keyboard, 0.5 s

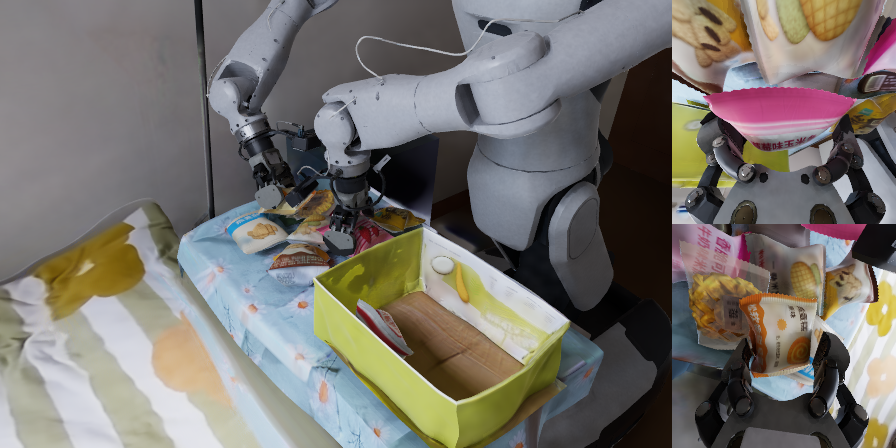R -108 641 999, 43 77 -48, -41 -31 -86, 88. L 36 644 878, 8 100 -4, 43 0 90, 121. Camera 711, 0 57 82, 100 0 0

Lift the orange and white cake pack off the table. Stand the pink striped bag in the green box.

R> x8 L> f5 x8
